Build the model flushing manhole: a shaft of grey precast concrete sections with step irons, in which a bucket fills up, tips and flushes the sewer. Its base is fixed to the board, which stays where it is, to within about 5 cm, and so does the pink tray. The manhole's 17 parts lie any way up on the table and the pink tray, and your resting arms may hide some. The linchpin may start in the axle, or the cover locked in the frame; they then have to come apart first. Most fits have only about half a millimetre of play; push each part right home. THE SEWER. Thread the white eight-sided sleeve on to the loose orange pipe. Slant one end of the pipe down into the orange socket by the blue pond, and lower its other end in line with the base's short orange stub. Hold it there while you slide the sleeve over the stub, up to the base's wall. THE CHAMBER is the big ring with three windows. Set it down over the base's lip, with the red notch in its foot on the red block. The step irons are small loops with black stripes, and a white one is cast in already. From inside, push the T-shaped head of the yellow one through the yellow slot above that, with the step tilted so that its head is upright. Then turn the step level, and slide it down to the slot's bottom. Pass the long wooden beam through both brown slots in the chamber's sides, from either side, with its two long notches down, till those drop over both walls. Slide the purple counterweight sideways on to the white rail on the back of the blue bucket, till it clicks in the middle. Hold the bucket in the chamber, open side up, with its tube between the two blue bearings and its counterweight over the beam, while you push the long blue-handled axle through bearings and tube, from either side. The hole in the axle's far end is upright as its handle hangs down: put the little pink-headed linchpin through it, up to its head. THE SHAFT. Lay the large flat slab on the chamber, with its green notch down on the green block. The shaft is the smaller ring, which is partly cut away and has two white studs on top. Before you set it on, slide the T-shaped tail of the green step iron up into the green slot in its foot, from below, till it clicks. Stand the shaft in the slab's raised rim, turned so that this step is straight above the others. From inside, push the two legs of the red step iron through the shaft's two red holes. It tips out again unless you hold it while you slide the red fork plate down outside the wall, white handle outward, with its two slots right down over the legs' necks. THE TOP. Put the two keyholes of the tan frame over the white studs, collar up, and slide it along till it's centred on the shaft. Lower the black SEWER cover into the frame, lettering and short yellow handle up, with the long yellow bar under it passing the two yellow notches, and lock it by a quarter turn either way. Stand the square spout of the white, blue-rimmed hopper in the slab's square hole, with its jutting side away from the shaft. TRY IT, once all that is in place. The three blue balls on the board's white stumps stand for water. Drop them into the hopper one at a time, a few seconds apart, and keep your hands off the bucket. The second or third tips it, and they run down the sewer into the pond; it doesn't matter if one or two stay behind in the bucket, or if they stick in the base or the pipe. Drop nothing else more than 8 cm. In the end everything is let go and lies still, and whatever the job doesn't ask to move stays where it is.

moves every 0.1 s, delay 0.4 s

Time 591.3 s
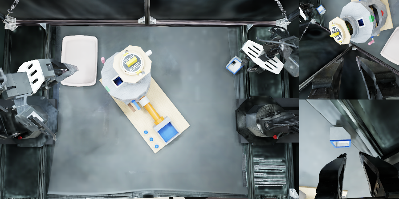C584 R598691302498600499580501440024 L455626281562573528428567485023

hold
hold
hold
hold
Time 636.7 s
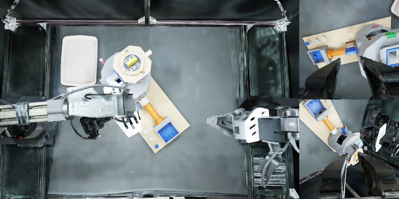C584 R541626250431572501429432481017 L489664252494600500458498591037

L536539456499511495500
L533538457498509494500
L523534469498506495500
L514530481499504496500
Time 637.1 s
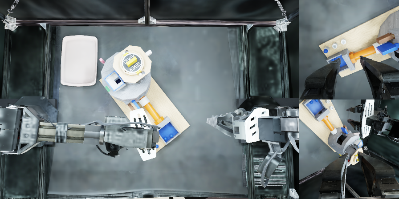C584 R541626250431572501429432481017 L502679235493600501476497597037

L507517493
L503506499
L498502502
L498500503
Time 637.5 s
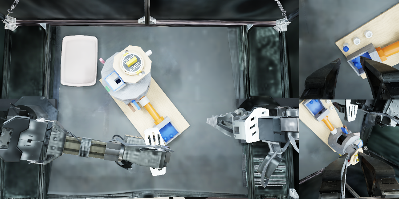C584 R541626250431572501429432481017 L511693222500600499484500599037

L498500503
L497500503
L498500503
L499498501
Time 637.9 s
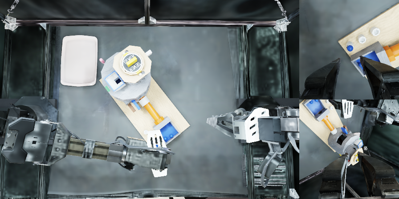C584 R541626250431572501429432481017 L512694221501600499485501599037

L500497501
L500497501
L500498501
L501497501
L501497500
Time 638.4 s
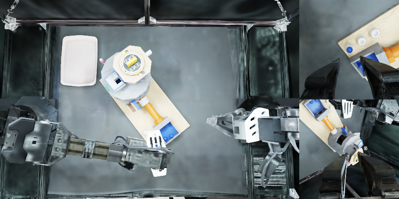C584 R541626250431572501429432481017 L511695222500600500485500599037

L501497500
L501503501
L501510502
L501514502
L500516502
L499517502
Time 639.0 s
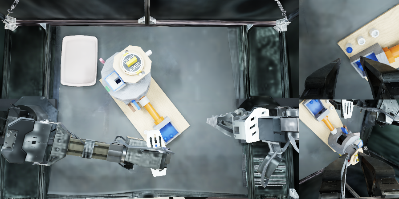C584 R541626250431572501429432481017 L511695222500600500485500599037

L499518503
L498517503
L498516503
L498517503
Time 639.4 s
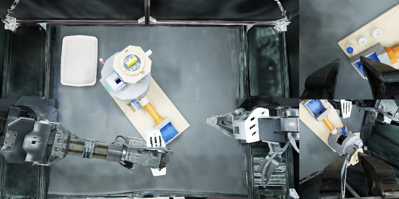C584 R541626250431572501429432481017 L512697221502600499485501599037

L498519502
L498518502
L497515502
L498511502
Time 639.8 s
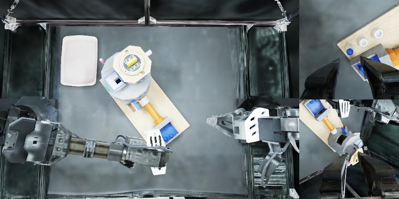C584 R541626250431572501429432481017 L512699222502600499485501599037

L497511502
L497511502
L498507502
L499505502
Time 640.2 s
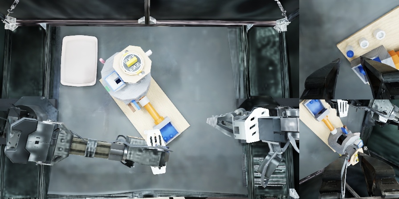C584 R541626250431572501429432481017 L512701222502600499485501599037

L500503501
hold
hold
hold
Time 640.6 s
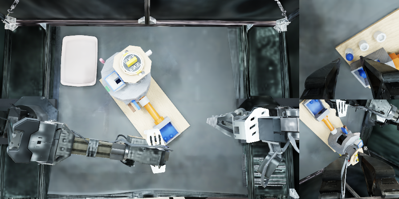C584 R541626250431572501429432481017 L512704222501600500485500599037

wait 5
L500499500500499500463
L500499500500499500463
L500499500500499500477
L500499501500499500487
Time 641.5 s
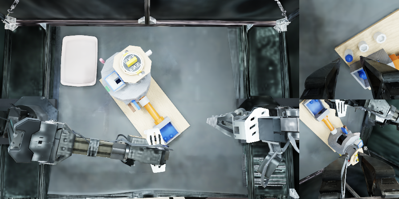C584 R541626250431572501429432481018 L512704222500600500485500599037

L500499501500499500487
L500499501500499500487
hold
hold
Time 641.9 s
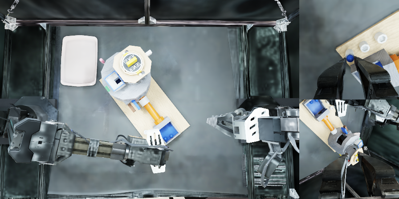C584 R541626250431572501429432481018 L512704222500600499485501599013

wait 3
L501495501
L501490500
L500475505
L500461508501500498490
L493447523504500498490
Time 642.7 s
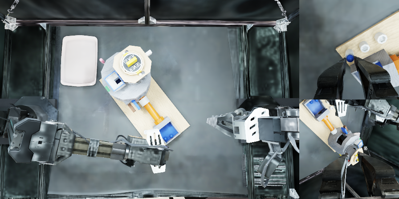C584 R541626250431572501429432481018 L511704222499600500484500599013

L487440537505500498490
L480438547507500499490
L474442550507499500490
L468446547507499501490
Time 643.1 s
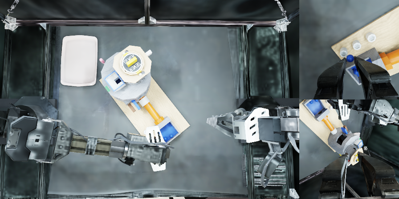C584 R541626250431572501429432481018 L510695227497600502482497598013

L464448546507499502490
L460450544507498503490
L457451543508498503490
L455456542506493502490
